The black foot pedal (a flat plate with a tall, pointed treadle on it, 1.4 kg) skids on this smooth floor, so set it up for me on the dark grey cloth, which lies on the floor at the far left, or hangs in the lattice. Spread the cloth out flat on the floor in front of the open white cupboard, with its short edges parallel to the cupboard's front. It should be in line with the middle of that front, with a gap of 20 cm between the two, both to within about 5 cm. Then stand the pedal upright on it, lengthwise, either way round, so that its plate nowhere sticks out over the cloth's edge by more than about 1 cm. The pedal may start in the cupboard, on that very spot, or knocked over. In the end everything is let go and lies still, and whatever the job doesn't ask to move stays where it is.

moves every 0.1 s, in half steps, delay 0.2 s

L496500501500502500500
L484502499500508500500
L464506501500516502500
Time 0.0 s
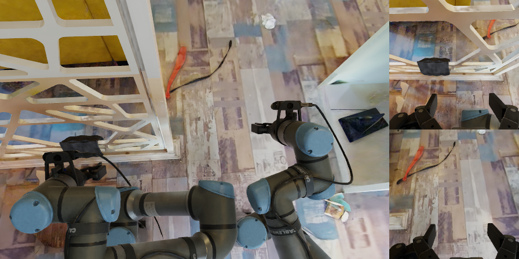C571 R578697323499589545600499505087 L424693283494588547599501511087

L443512502500526502500
L427518503500534502500
L415526503500540502500
L403536506503546504500
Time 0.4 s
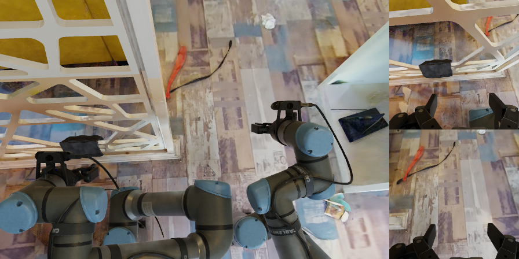C571 R578697323499589545600499505087 L417694283499588547600502499087

L396548509503552504500
L392562510505556503500
L392576512507558503500
L395588514511558504500
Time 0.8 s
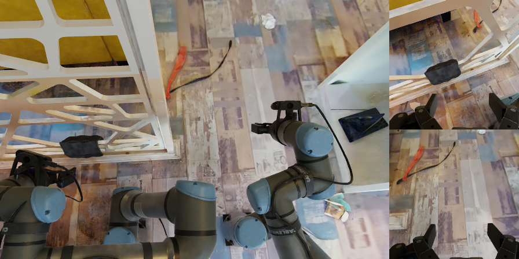C571 R578697323499589545600499505087 L399701284511588547595504469087

L400600519513560503500
L408610519515558505500
L420616519517558505500
L432618518519554504500
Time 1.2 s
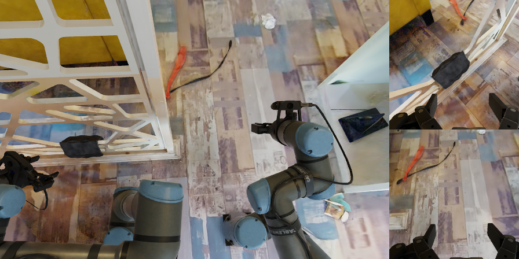C571 R578697323499589545600499505087 L380718287527585546577510437087

L443618520519552502500
L455616520519546502500
L467606517517540503500
L477594515516534501500
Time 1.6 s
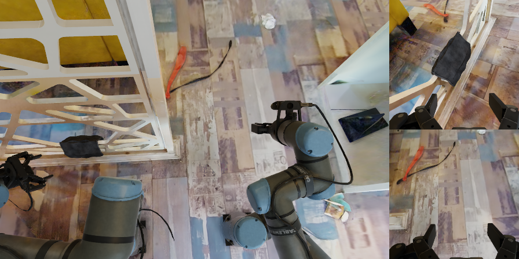C571 R578697323499589545600499505087 L368739290540580544551520417087

L484578511515528501500
L489560508510522500500
L495536505506512501500
L498516502502506500500
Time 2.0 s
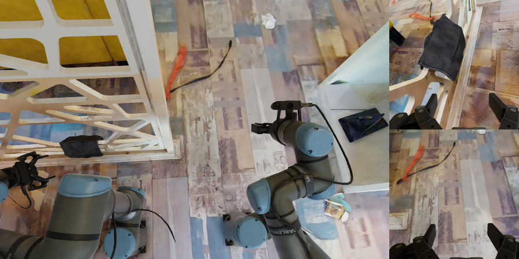C571 R578697323499589545600499505087 L364756292549576542533529410087

hold
hold
hold
hold
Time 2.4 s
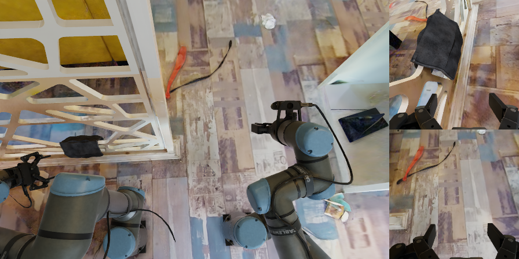C571 R578697323499589545600499505087 L363759293550576542529530409087

L504508507502500500460
L510516516502498502460
L513522522502498502460
L513522522502498502461
L511520522504498499476
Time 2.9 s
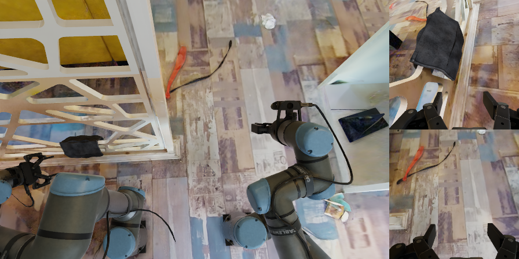C571 R578697323499589545600499505087 L364761294550576543529531410065

L513520524504498499487
L510514518
L510514518
L510516520
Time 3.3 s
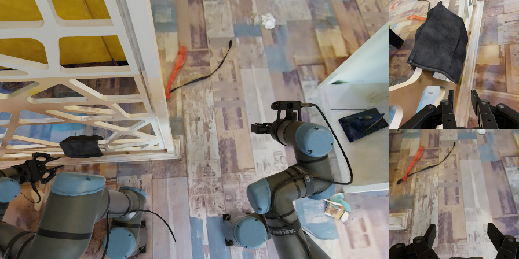C571 R578697323499589545600499505087 L366764298549575545530533411033

L511516524
L514514520
L516512517
L525512511
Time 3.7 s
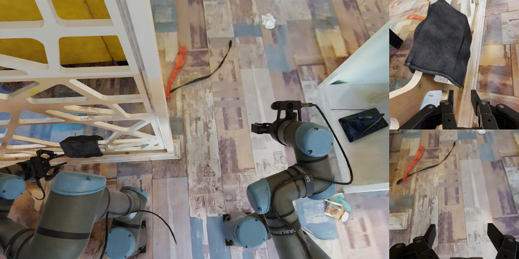C571 R578697323499589545600499505087 L368767302549575545530533411033

L528510506
L521506502
L519504502
L521502502
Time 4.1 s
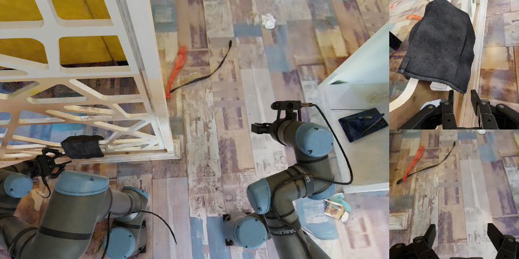C571 R578697323499589545600499505087 L372769304549575545530533411033

L523504501
L515502501
L507502503500498500466
L504500501500498500466
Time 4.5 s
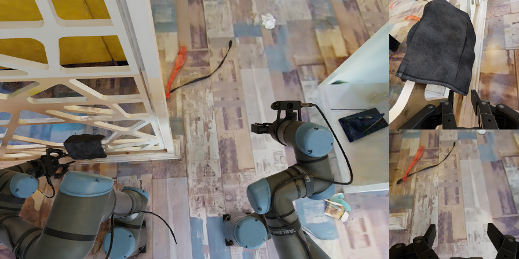C571 R578697323499589545600499505087 L376770304549575545530533411033

L502500502500500500467
L500498500500500500481
L500500500500500500490
L500500500500500500490
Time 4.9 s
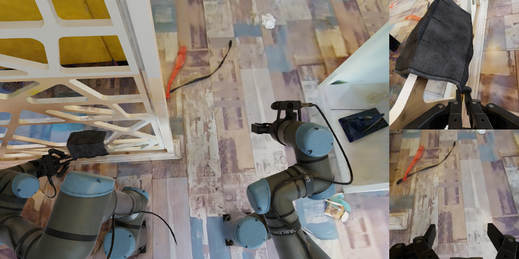C571 R578697323499589545600499505087 L376770304549575545531533411010

L500500500500500500490
hold
hold
hold
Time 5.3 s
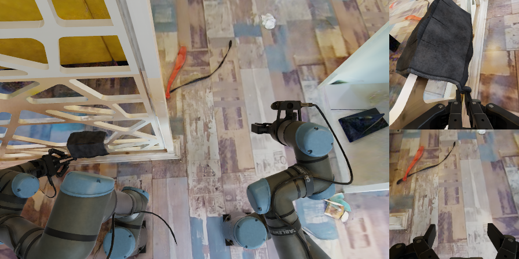C571 R578697323499589545600499505087 L376770304549575545531533411010

hold
L501490485
L502480471
L502466461
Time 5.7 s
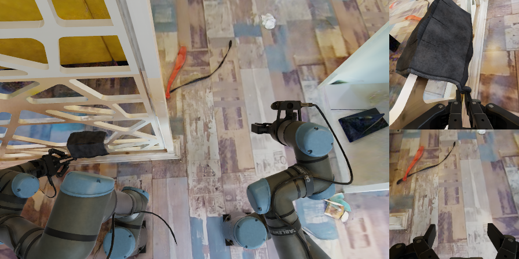C571 R578697323499589545600499505087 L377770304549575545531533411010

L504460462
L507440464
L509426463
L512414467496500503490
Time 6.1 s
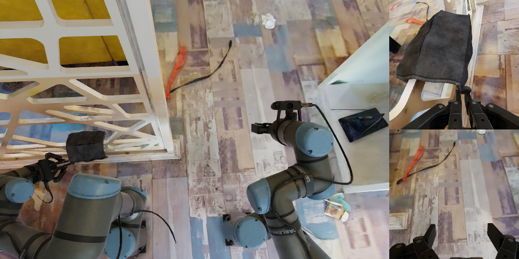C571 R578697323499589545600499505087 L377764298549574545531533411010

L515410472494500501490
L521406481490500502490
L522402487490500500490
L529402490488500500490
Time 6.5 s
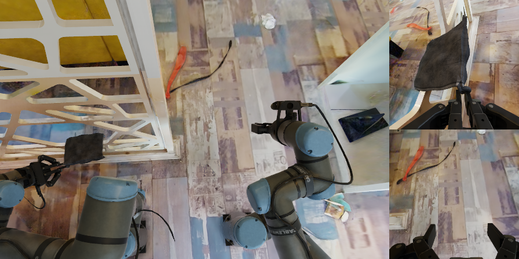C571 R578697323499589545600499505087 L380748292549576543531531410010

L531402490488500500490
L544406487490500500490
L552408485494500501490
L566418484
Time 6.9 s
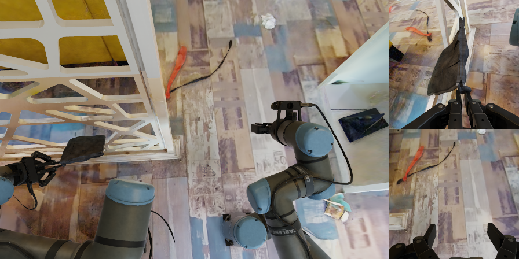C571 R578697323499589545600499505087 L385730290549579537531524408010

L568424484
L558442486
L542456487
L521480494
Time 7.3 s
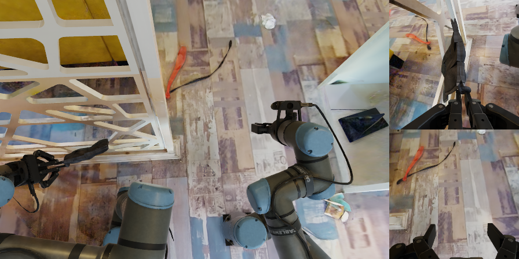C571 R578697323499589545600499505087 L397715287549580536531523408010

L509492496
hold
hold
hold
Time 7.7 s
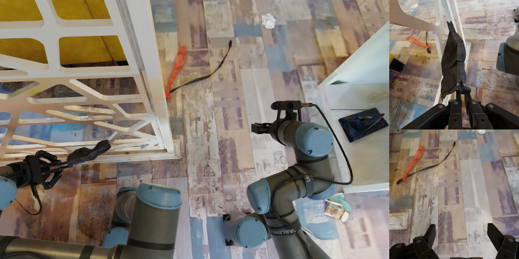C571 R578697323499589545600499505087 L401711286548580536531523408010

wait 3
L501500496493498495490
L502502489486498493490
L505502483477498488490
L506502478473498487490
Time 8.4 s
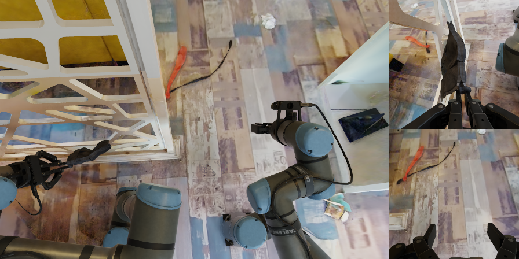C571 R578697323499589545600499505087 L401711286549580535532520407010

L505500476470498486490
L505502474469498486490
L505502474470498486490
L507502476469496486490
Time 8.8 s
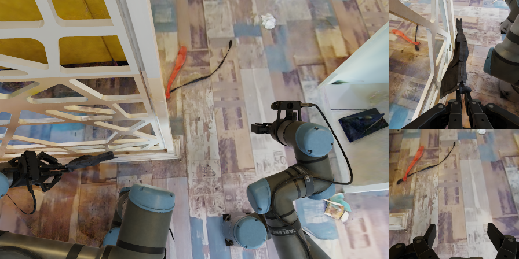C571 R578697323499589545600499505087 L402712282556580521534502406010

L507502476471496488490
L509502476469498488490
L514502477473500487490
L516502480475500487490
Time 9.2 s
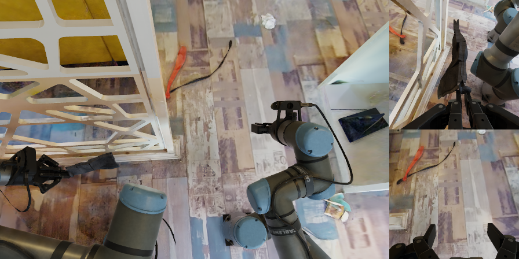C571 R578697323499589545600499505087 L403712277562578507535481408010

L513502485480500490490
L512502487482500493490
L512502489484500493490
L514502489486500493490
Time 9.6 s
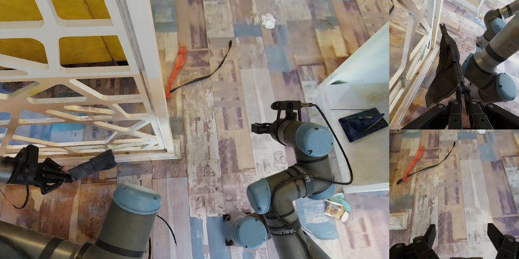C571 R578697323499589545600499505087 L406713273568573496533464413010

L514502489488502492490
L511502492491502496490
L511502494491502496490
L509502494491500496490
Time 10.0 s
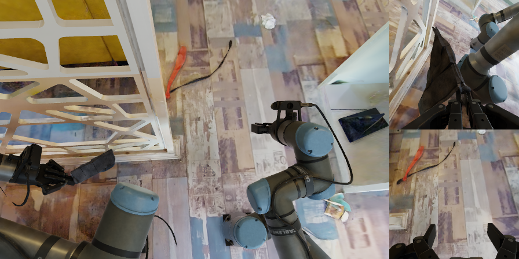C571 R578697323499589545600499505087 L408713271571570489531456416009

L509502494491500496490
L507502494493500497490
L507502496493500497490
L507502496495500497490
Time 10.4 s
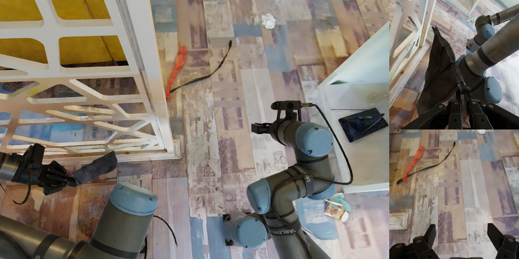C571 R578697323499589545600499505087 L410713270572568485529451418009

L507502496495500497490
L507502496495502497490
L505502497
L505502497496502499490
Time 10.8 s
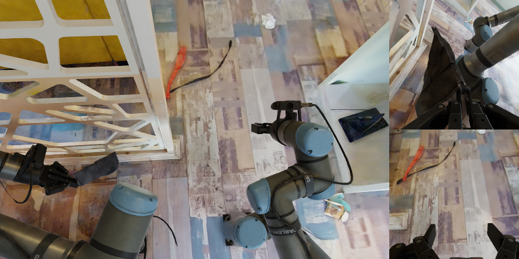C571 R578697323499589545600499505087 L411713269573566483529448420009

hold
L504500497496500499490
L504500497
L505500497495500497490
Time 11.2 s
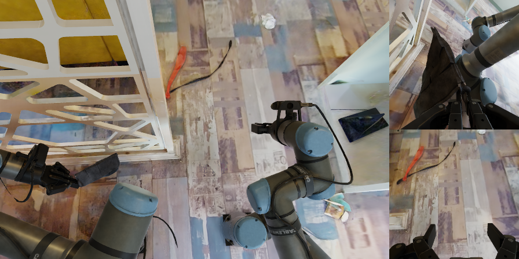C571 R578697323499589545600499505087 L412713269574565481527446421009

L505502497
L505502497495500497490
L504502497
L504500497496500499490
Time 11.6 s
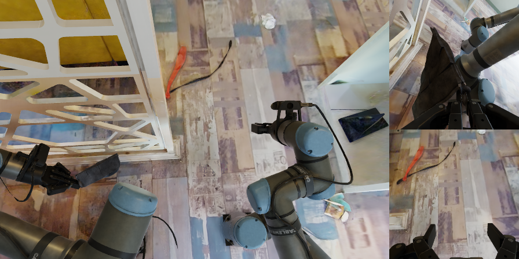C571 R578697323499589545600499505087 L413714268575563480527444422009

L504500499
hold
hold
hold
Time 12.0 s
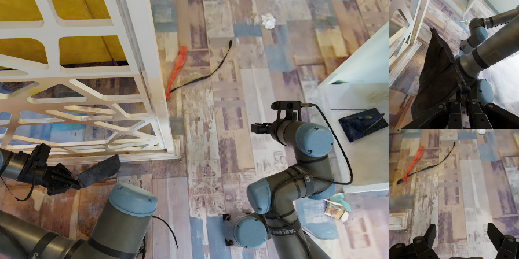C571 R578697323499589545600499505087 L413714268575563478526442423009

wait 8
L513504505
L549510520501500504490
L600520539502500512490
L653532548508500517491
L695546545512500518491
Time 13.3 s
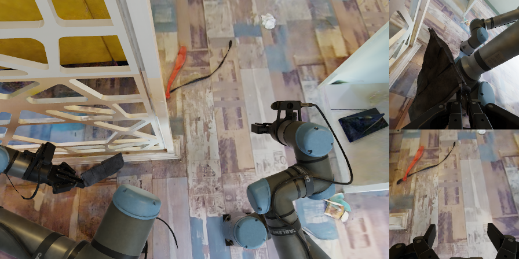C571 R578697323499589545600499505087 L419715270574563478527442423009

L725558529518500517491
L742568505521502514491
L748576475524502507491
L738580447525504501491
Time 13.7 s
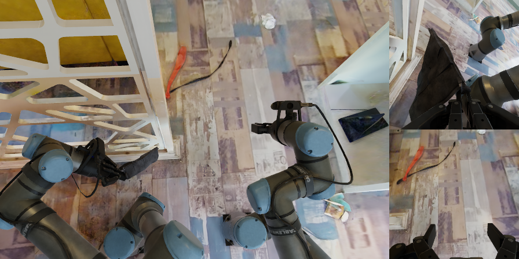C571 R578697323499589545600499505087 L455724277567572484533452419009

L719580422524506495491
L689576408522508489491
L657568402519510484491
L622556409515510483491
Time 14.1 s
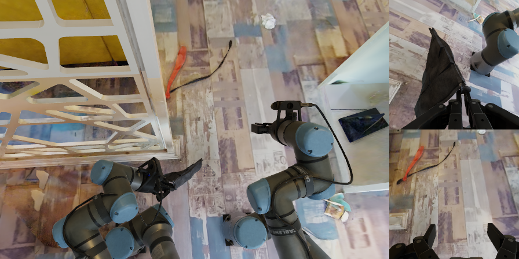C571 R578697323499589545600499505087 L498738267567574493530464412009

L587542425509508486491
L549526451506504491491
L520510479
L503502495
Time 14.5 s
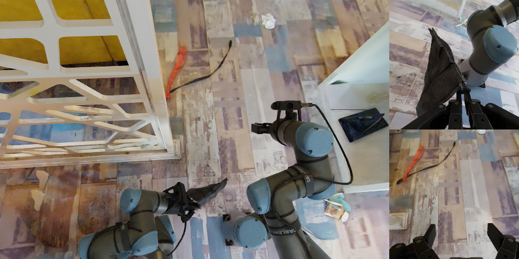C571 R578697323499589545600499505087 L519748251574568495522469407009

hold
hold
hold
L500498502
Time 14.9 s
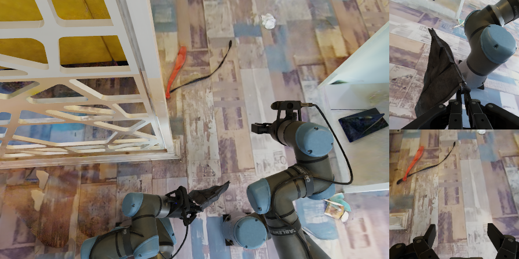C571 R578697323499589545600499505087 L520749249574567496521470407009

L499498506498500502491
L496496511497498505491
L493496516495496507491
L490494522495494507491
L492494528494492509491
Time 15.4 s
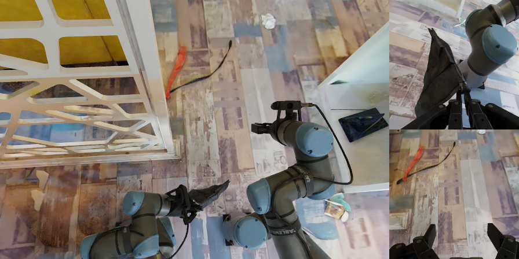C571 R578697323499589545600499505087 L520749251573568495523469408009

L491492537494490509491
L492492540492488512491
L492492549492486512491
L495492556492484512491
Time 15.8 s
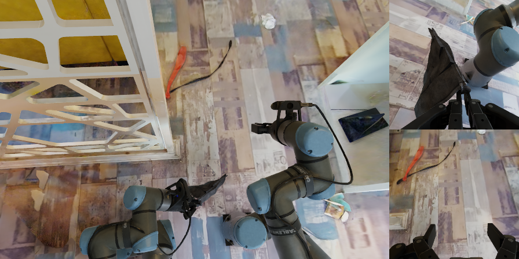C571 R578697323499589545600499505087 L518748256569572497529467410009

L499492564494482511491
L502492569494480511491
L507492574494478511491
L515494581496476511491
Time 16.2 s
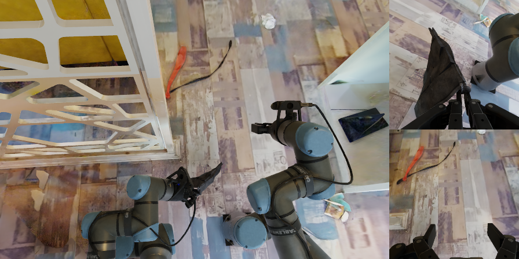C571 R578697323499589545600499505087 L518746267564577500541466415009

L522494585498474509491
L530496588497472507491
L537498590498470502491
L547500590498470500491
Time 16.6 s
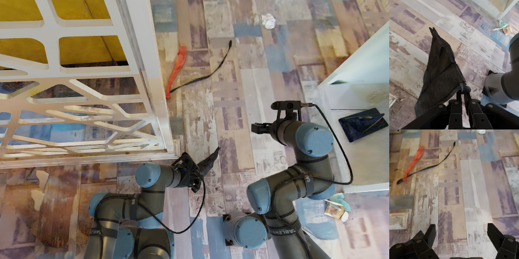C571 R578697323499589545600499505087 L521745281558581508556467424009

L555502589500468498491
L563504585499468496491
L570506580501466494491
L577508574502468489491
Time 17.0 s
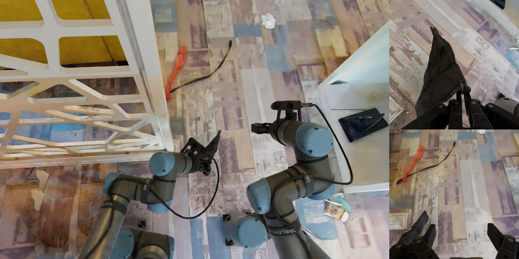C571 R578697323499589545600499505087 L529745298555581519570467437009

L583508567501468485491
L588512559500468482491
L590512551498468480491
L590516543498470478491
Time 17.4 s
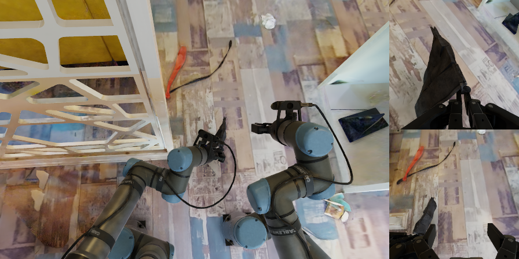C571 R578697323499589545600499505087 L544747311556577531579462452009

L590516532497472476491
L588516523497474474491
L587516515497476474491
L581518508497478474491
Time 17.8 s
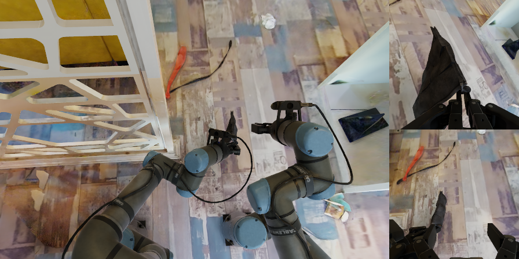C571 R578697323499589545600499505087 L560749319560569541580450468009

L576520501495480475491
L568518494495482475491
L562518491495486475491
L555516489495488476491
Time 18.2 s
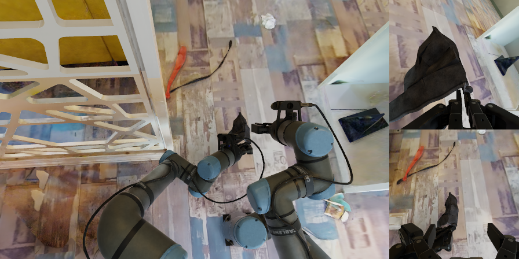C571 R578697323499589545600499505087 L575752320564560548574436480009

L547516488494490479491
L540512488494490483491
L531510490495492487491
L521508492496496491491
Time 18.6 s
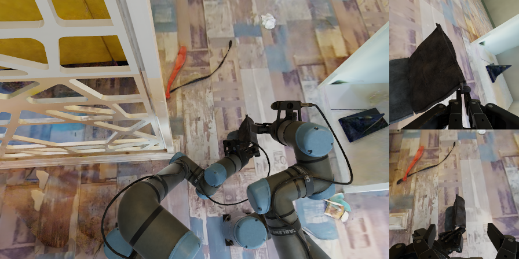C571 R578697323499589545600499505087 L585755318569552551565425488009

L511506496499498494491
L506502499
hold
hold
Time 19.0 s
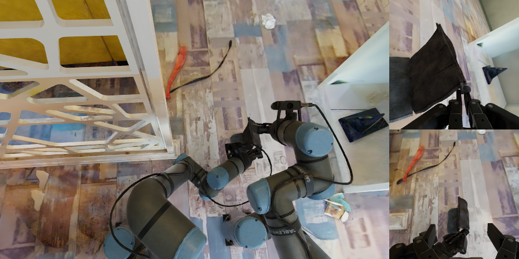C571 R578697323499589545600499505087 L588756316570549552561421491009

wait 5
L513506505
L546522523500494500491
L592548540500490500491
L632572548500484498491
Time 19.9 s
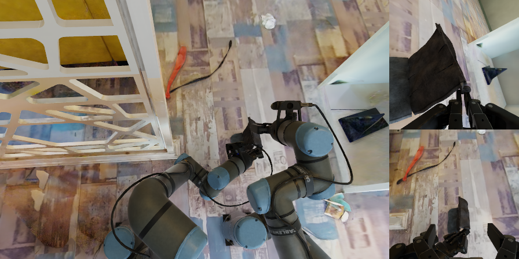C571 R578697323499589545600499505087 L590757317570548553561421491009

L655594539500484498491
L660606522501482496491
L646608503502484498491
L616594490501486496491
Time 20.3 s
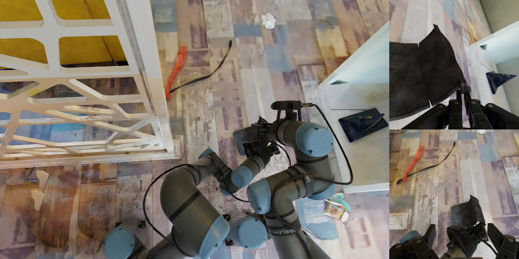C571 R578697323499589545600499505087 L614770325565547559561421497009

L575564489502492498491
L533532493
L507508496
hold
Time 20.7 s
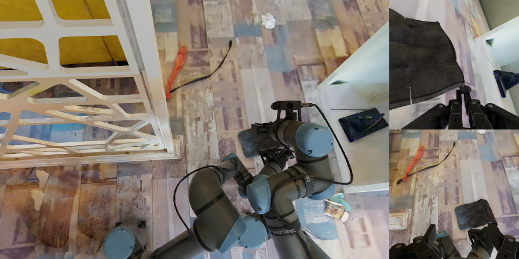C571 R578697323499589545600499505087 L633785324561546565559419501009

hold
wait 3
L508502498492496491491
L516502497485494487491
L520502496482494483491
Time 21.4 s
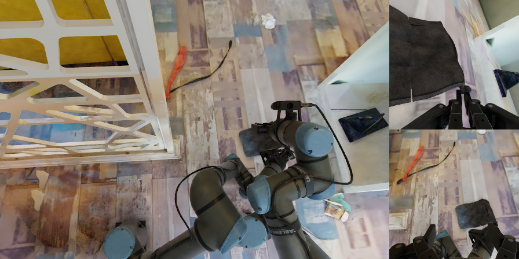C571 R578697323499589545600499505087 L634786324561545565559419501009

L518504496483494487491
L518504498485494487491
L516504499485494487491
L514502497487496488491
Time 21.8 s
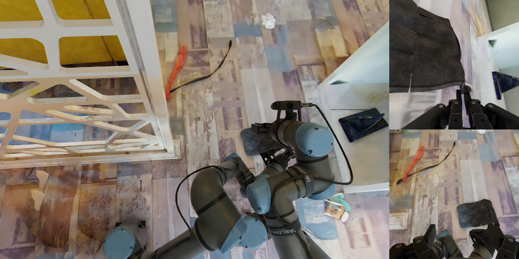C571 R578697323499589545600499505087 L637786323563546563551415512009

L512502498488496490491
L512502500490498492491
L512504500490498492491
L510502500490498492491
